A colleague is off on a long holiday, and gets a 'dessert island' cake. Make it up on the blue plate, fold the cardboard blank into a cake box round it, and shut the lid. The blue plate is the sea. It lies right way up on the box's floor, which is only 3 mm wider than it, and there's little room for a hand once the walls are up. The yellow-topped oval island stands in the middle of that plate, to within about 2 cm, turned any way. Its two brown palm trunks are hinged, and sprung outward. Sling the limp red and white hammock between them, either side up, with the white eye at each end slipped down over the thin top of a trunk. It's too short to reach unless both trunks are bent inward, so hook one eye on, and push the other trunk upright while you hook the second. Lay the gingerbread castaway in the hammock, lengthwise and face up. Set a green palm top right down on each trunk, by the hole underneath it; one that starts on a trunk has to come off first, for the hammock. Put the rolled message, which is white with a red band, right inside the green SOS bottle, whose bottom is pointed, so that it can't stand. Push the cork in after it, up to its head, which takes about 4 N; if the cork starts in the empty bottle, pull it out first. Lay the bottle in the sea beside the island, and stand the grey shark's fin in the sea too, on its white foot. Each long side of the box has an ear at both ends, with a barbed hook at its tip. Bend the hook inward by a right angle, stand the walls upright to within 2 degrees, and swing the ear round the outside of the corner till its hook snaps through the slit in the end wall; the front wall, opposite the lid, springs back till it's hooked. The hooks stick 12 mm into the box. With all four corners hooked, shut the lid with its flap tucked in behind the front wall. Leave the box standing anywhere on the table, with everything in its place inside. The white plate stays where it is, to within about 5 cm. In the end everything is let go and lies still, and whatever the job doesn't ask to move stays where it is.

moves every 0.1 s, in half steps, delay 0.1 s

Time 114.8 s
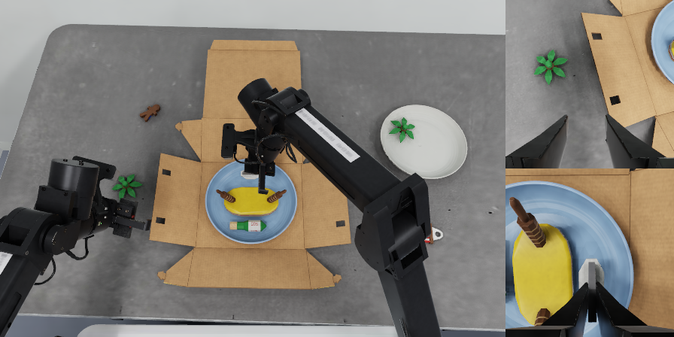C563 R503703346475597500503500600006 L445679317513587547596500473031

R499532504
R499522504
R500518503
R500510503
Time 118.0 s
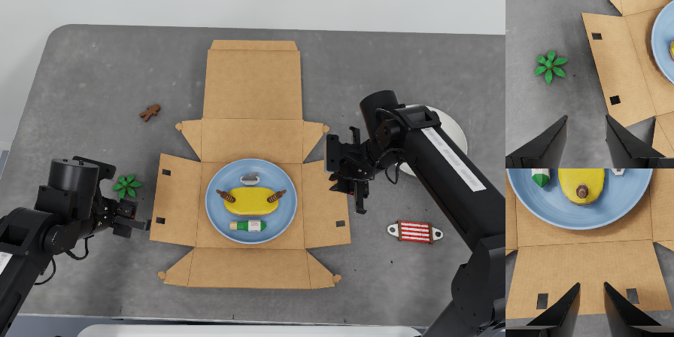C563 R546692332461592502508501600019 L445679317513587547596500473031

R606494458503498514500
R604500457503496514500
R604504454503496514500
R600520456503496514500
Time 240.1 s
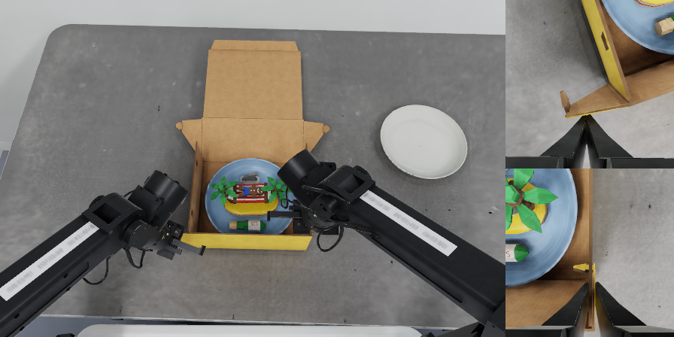C563 R531694313498599517600502497005 L464694306508598519593500463000

L490504499500500506500
L490504499500500506500
L490504499500498506500
L490504499500498506500
L489504501500498506500
L489504501500500506500
L490504499500500506500
L490504499
L490504499500498506500
L490504499500498506500
L489504501500498506500
L489504501500500506500
L490504499500500506500
L490504499
L490504499500498506500
L490504499500498506500
L488504516500498506500
L486502533500498506500
L493502543500500506500
L503500544503502506500
L509500538503500506500
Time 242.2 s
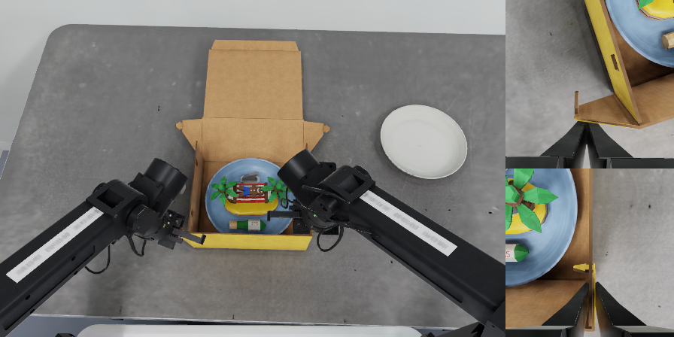C563 R531694313498599517600502497005 L465695312507598517593500463000

L511500532504500504500
L511500524504500504500
L511500518504498504500
L512500514
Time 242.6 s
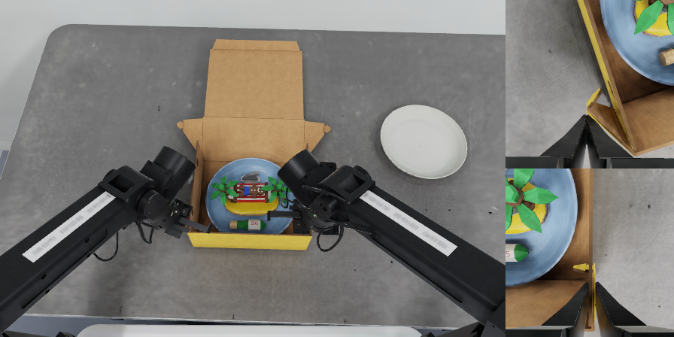C563 R531694313498599517600502497005 L467695316506598518593500463000

L513500509
L515502508
L514502505
L514502505
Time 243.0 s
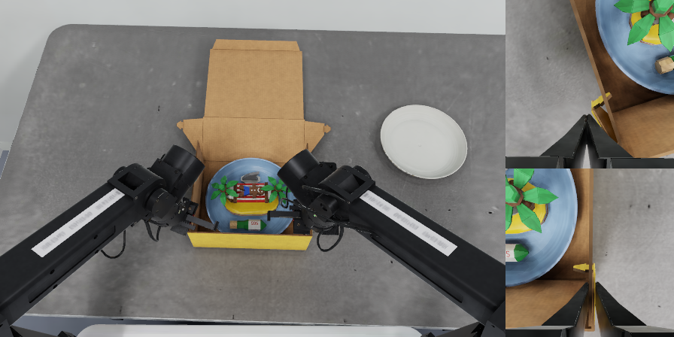C563 R531694313499599517600502497005 L469694317505598519593503464000

L517502505
L517502505
L519502503
R494500500 L509502502
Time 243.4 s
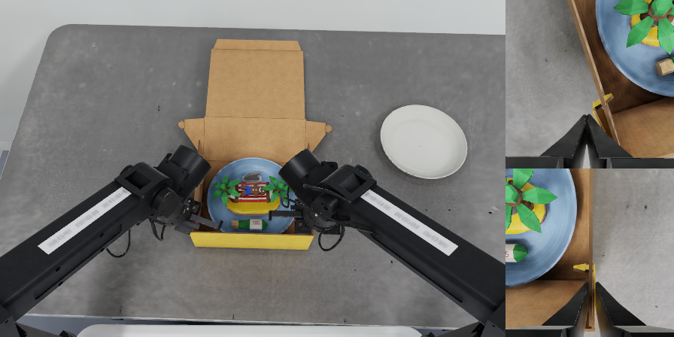C563 R532694313499599517600501497005 L470694317502598519594505465000

R494500500 L499502501
R494500500 L489492503
R494500500 L476480502
R494500500 L481466497500490503500
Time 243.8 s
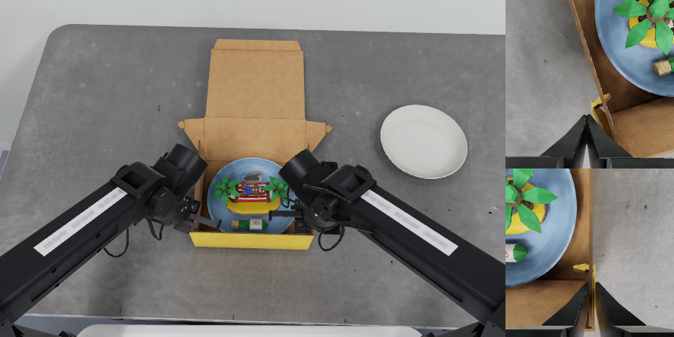C563 R532694313499599517600501497005 L470693317506598519593501464000

R497500500 L488454492499478504500
L495468485497460503500
L492488479496448504500
L491500483495456506500
